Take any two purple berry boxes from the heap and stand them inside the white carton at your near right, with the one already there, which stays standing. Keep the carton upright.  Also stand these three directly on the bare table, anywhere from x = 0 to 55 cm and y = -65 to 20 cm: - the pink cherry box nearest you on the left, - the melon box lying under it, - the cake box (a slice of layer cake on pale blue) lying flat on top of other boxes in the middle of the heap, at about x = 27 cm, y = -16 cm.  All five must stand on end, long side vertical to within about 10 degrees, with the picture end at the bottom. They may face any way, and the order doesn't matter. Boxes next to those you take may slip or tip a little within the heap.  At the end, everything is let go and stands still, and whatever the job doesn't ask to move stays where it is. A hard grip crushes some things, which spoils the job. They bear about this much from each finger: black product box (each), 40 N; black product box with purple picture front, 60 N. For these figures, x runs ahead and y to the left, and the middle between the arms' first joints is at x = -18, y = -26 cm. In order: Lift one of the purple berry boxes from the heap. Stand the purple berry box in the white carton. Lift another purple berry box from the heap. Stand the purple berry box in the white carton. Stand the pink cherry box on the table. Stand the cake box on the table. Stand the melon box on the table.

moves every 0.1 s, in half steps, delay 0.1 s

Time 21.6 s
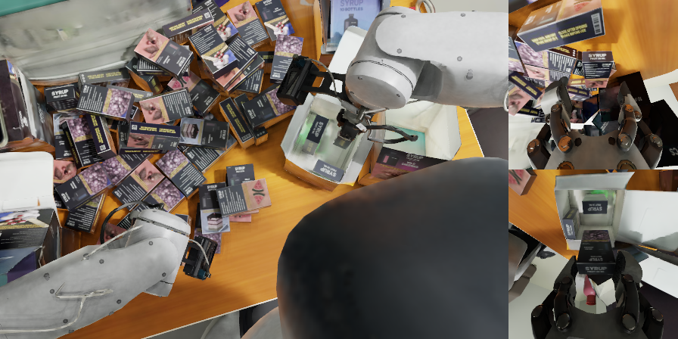C578 R543705313499600500541500591056e618623296 L448735264468594510468500405073e407646220

Re494474497 L496528497
Re494474497 L500514498
R502496504 L500506496e501490512
Le501488510
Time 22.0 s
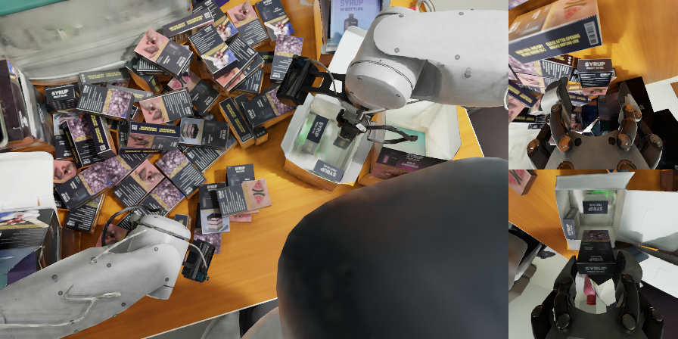C578 R543705313499600500542501591056e617620295 L447740263468594510468500405073e407646221

hold
hold
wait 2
R500504500 L500502502
R500506500 L500506500500504500500
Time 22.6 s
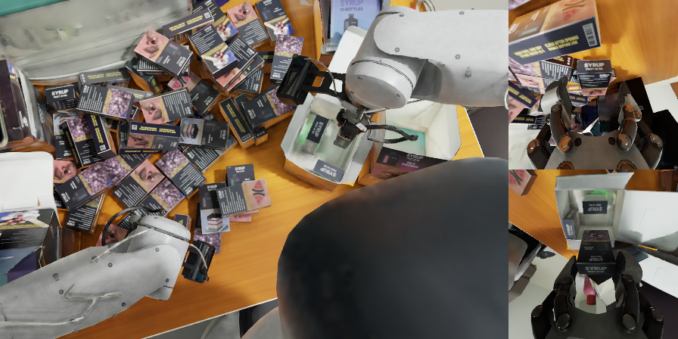C578 R543705313498600500541500591056e617620295 L447740263468594510468499405073e407645223

R500518500 L498514500500506500500
R500528500 L498520498500506500500e504490516
R502542498e489504505 L498522496e507488523
R502548500e489506505 L496520500
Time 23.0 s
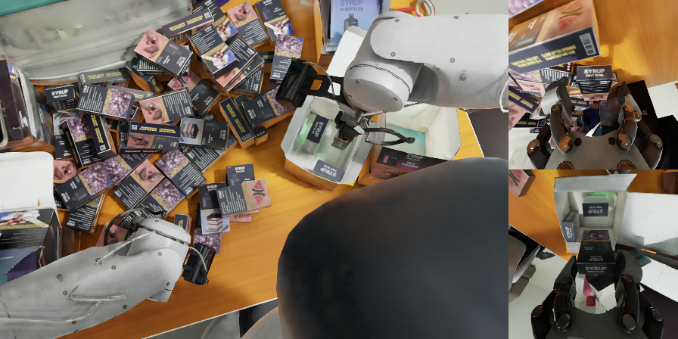C578 R543709313498600500541501591056e616621296 L447743263469594512465500406073e408644224

R504556500 L498516500
R502562500 L500512498
R504568498 L502506498500500500494
R504568498 L500504498500500500494e504488516
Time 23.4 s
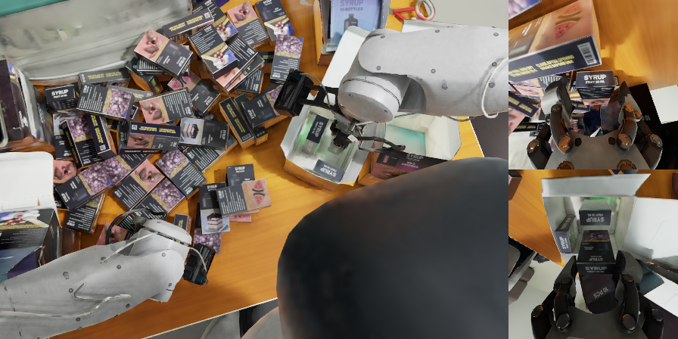C578 R543720313498600501541500591056e614624297 L447746264468594512464500407072e408644226

R504560498 L500502498500500500488e504486518
R504552498 L498498502498500502488
R502540500e498532502 L500500500498500500488
R502532500e500528502 L498500502500500500488
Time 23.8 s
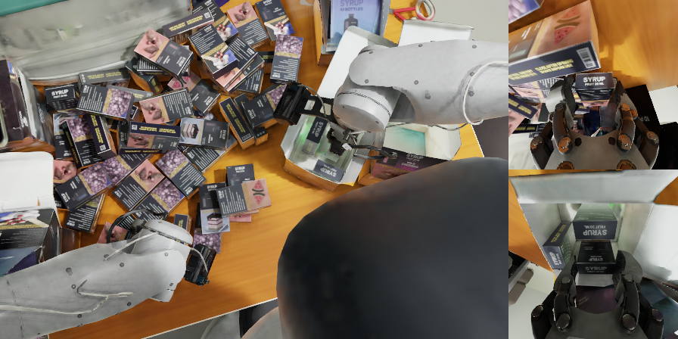C578 R543731313498600501541500591056e611630299 L447746263468594512464499407059e409643228

R502520498 L498500500502500500488
R502512500 L498500500502500500494
R502506502502500500514 L500500498500500500494e503488510
R502504502502500500511 L500500498498500500494e504488514
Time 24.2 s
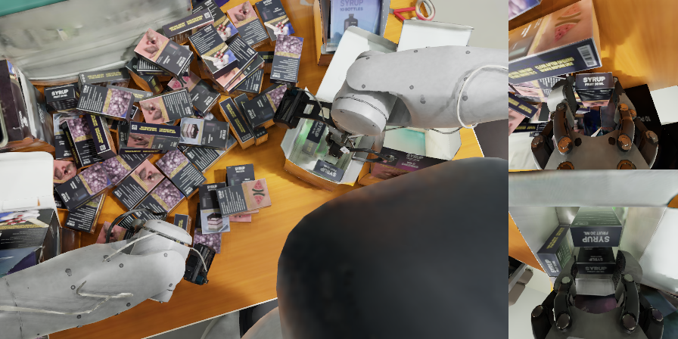C578 R543735313498600500541500591058e611633299 L447746264468594512464500407056e409642228

R502502500500500500507 L500500500498500500504
hold
hold
hold
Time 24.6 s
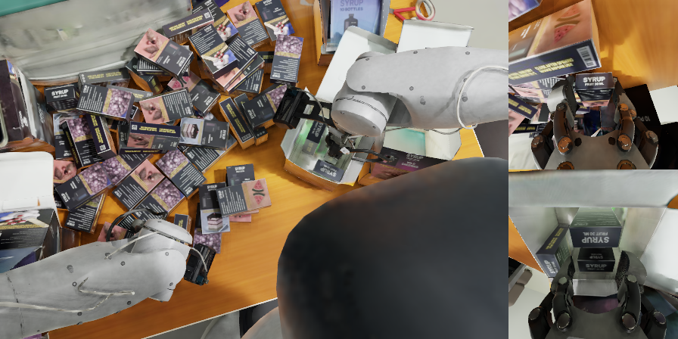C578 R543735313498600501541500591066e611633299 L447746263468594512464499407056e409641230

R502488500 L500490500
R502476500 L500482500
R498452502500492502506 L504460502502496496500
R496436502502484504506 L510442501501492490500
R491448505505460507500 L539428505499476474500
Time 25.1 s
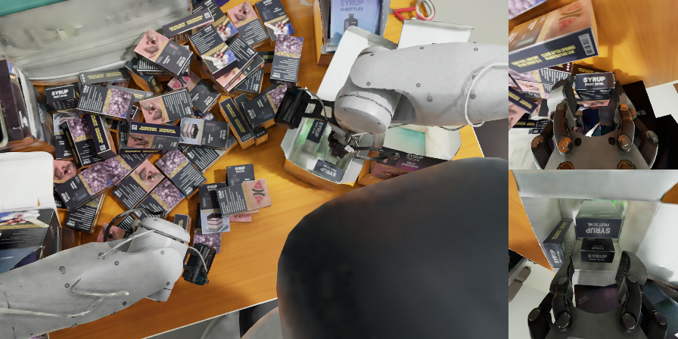C578 R543729312498600500537501593070e613630298 L448741263470595510467500406056e408638227

R487466506507438511500 L565422508499464460500e484460466
R483480506509428511500e517502494 L590430515502460451500
R476486505511422511500e514510496 L604444514504460447500
R462492501511420511500 L616458512505462443500
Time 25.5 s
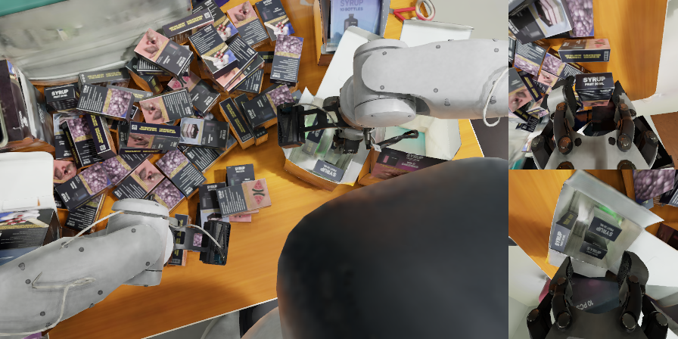C578 R539722314490599503489496599072e616627297 L464727263499600505493505400056e405632221

R458494501511420509500 L622468510507464439500
R446494502515420506500 L625484505510468434500
R440494505517420506500 L625494503514468432500e495546458
R432496502515420504500e459520513 L615508498516470432500e500558464
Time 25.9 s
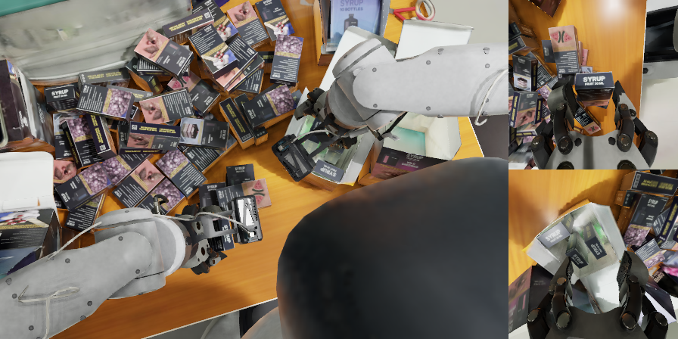C578 R529721314481598504434485573072e613628298 L491721267543588519523509403056e404636215

R430500504516422502500e451520514 L608518497516472432500
R422502501516424502500 L586538496515472438500
R422504501516424500500 L574550495515474442500
R418506502516422496500 L549560492513480454500
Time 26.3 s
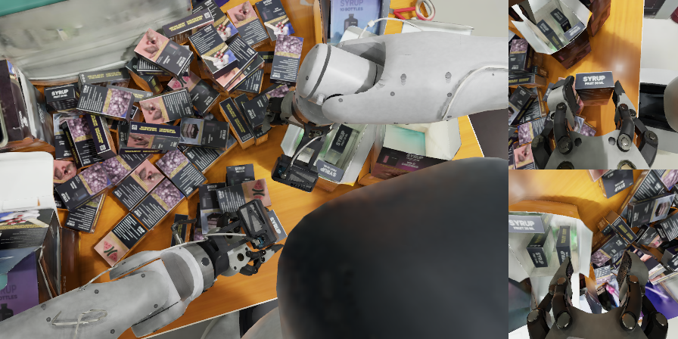C578 R515720315478597504405477522072e602630301 L512724271573553544548506413056e405649212

R416508502517418494500e377440501 L531566490508484465500
R414510506519416492500e359426487 L513556494502490482500
R425510515522418485500 L505546493
R431514512518420486500 L502524498e509520493
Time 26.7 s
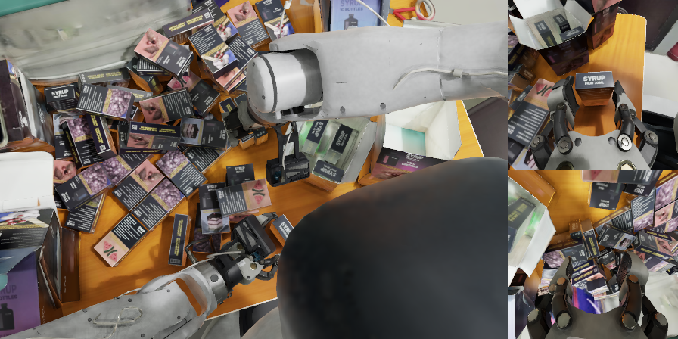C578 R498723315479598501409481462072e580623300 L518734270577535553557500418056e411662214

R434518508516420484500 L500514498e505514489
R447522508512420482500 L500506498
R452526506508420483500
R468536506506430483500
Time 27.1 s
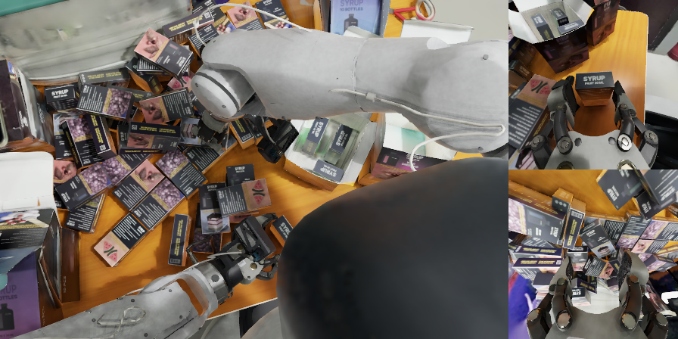C578 R486726316489599500447494415072e558623293 L518737270577535554557500418056e412664213

R476542501504436483500
R486552498503458488500e463572478
R492558497501480494500e480572486
R495550489496492498500
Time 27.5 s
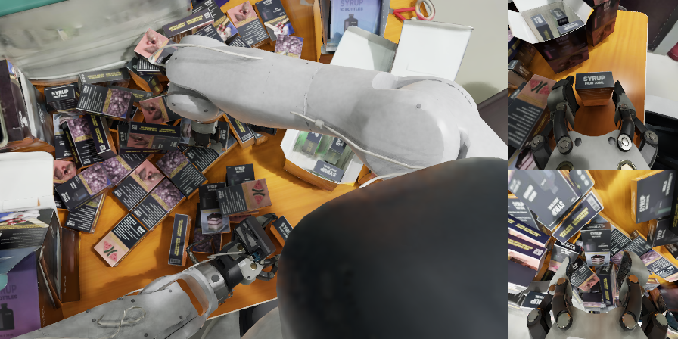C578 R483735318500600502483502401072e547634288 L518737270577535554557500418056e412664213

R497534494
R500516498
R500506498
hold
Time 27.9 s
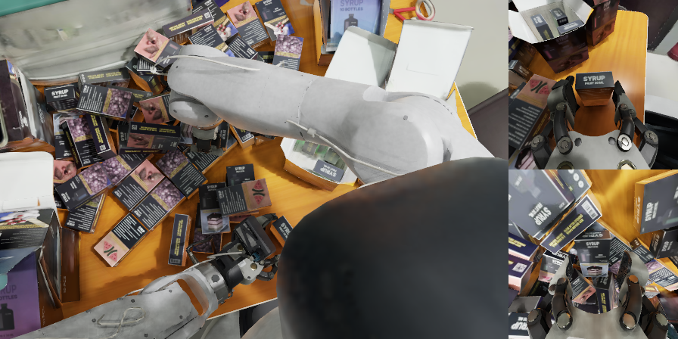C578 R483741317500600500485500401072e546640286 L518737270577535554557500418056e412664213

hold
R498502500 L500500500502500500518
R500506502500496500500 L500500500502500500518
R502512504500494500500 L500500500500500498513
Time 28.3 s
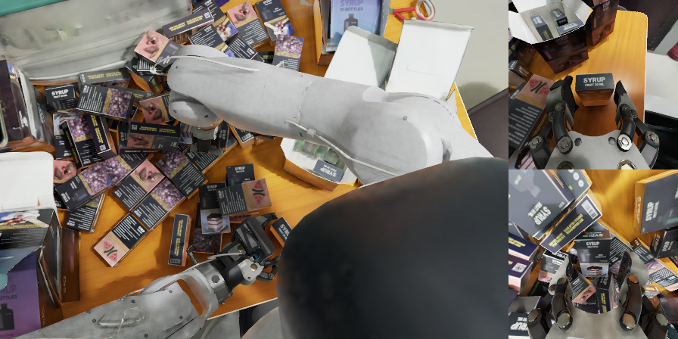C578 R483741317500600500485500401072e546641286 L518737270577534554557500418066e412664213

R502518504500494500500
R500522500 L492494497
R498524498e502530496 L485488492
R498518498e502524498 L470478483495500505500
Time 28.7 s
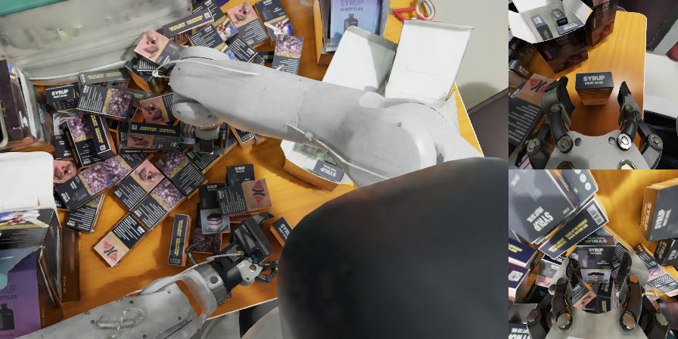C578 R483744318501600501489501401072e545644285 L517736269577534553557500418073e411663212

R497514494 L459472479489502511500
R502506500498500500494 L446478486477504523500
R500504500500498500494 L441486495466506534500
R500502500500500500488 L432486506463508543500
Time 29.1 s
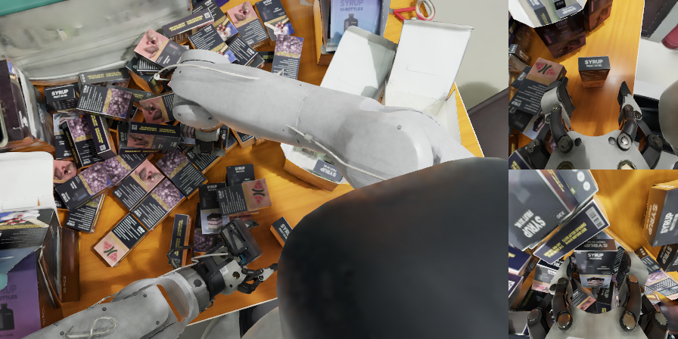C578 R483746318500600500489500401069e545647285 L508734264573552544555494417073e406653207

R500500498500500500488 L427486511461508547500
R500500498500500500488 L417486516462506549500
R500500500500500502488 L413488514460506551500
R498500500500500502488 L401490518460504555500
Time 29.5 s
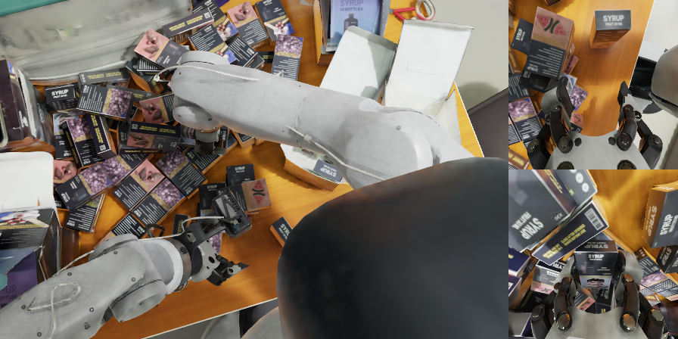C578 R483747317500600500489500401057e545647285 L491734263549585517554485417073e404644210

R500500502500500500494 L391492519460504557500e516500567
R500498502500500500494 L383496518464500557500e519504560
R500500500500500500494 L385500516468496552500
R500500498500500500504 L385506514475492545500
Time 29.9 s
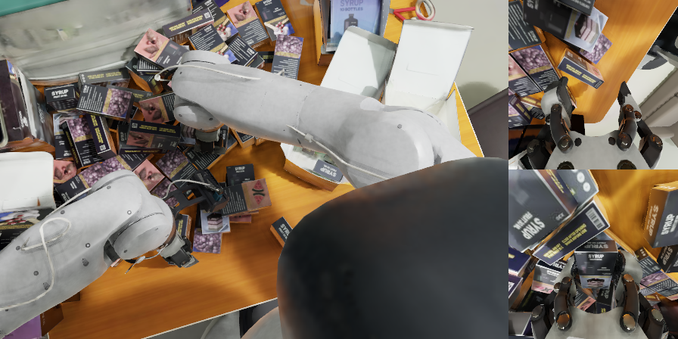C578 R483747318500600500489500401056e546647285 L467733264509599488559485421073e406643222

L385510514483490542500
L396522508490486535500
L410532507496486531500e507484523
L440546501498490520500e511488527
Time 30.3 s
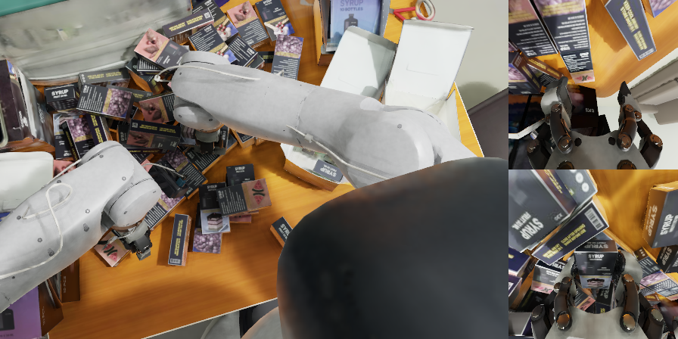C578 R483747317500600500489500401056e546647285 L444736266483596476568494427073e409642228

L466552504501494512500
L486542500501496506500
L498530496
L502516500e506494513
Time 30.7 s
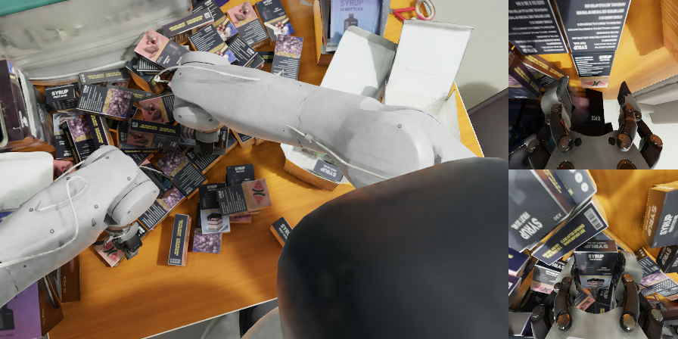C578 R483747317500600500489500401056e546647285 L438745266476594476572500430073e411642232

L500506500e503488512
L496498502
hold
hold
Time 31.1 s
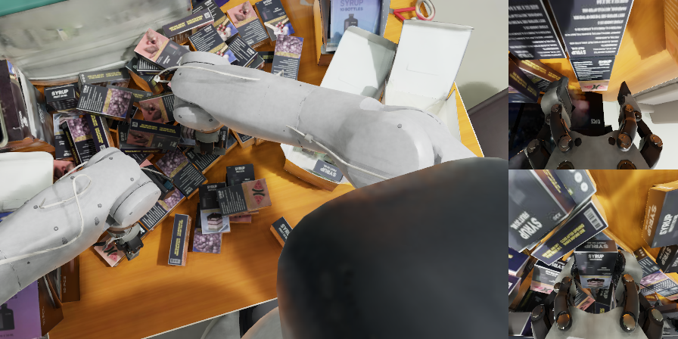C578 R483747317500600500489500401056e546646285 L438746266476594475572500430073e411641233

hold
R504492498 L500502500
R507486495 L498506500
R515470488 L496512498
R520458482498502502500 L496520497e506492513
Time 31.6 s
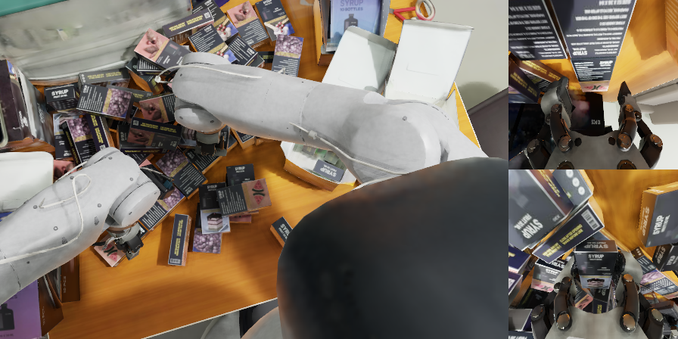C578 R484745316500600500489500401056e548643287 L438747266476594476572500431073e412641234

R525450475497512510500 L498524496e510494519
R529446472496524519500 L496522500
R538442463491538529500 L498516500
R543442457487550540500 L500512498
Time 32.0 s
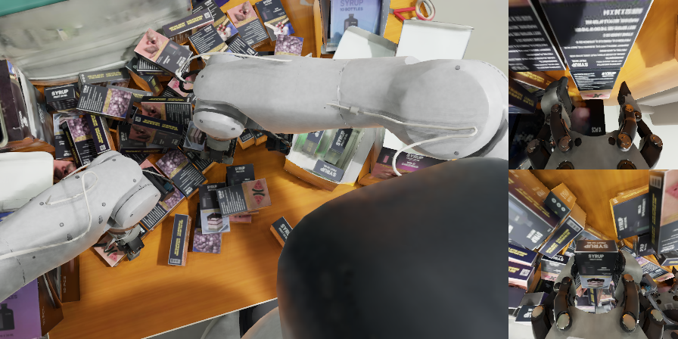C578 R488735310489599499475496403056e561631295 L437751266476594476572500430073e413641236

R551444452481556547500 L500506500500498500494
R552448447478558549500 L500504500500498500494e505490511
R552456447470558550500 L500502500500500500488e506486513
R554464445466556552500e679574479 L496500502500502500488
